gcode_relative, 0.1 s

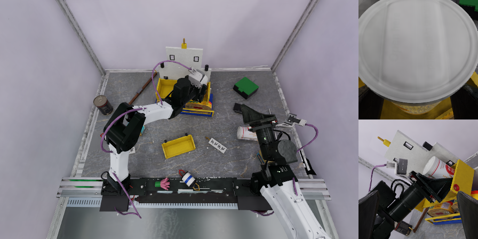R 251 -228 288, 96 14 24, 28 -50 -82, 83. L 464 -62 158, 77 -59 -25, -61 -80 0, 64. Camera -108 16 857, 49 3 -87, 1 -100 -3

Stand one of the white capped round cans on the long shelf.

T1 G91 G1 X0.0 Y0.0 Z0.0 A0.0 B0.0 C0.0 S83.9
T2 G91 G1 X1.0 Y0.7 Z-0.3 A-0.4 B0.1 C0.2 S28.3
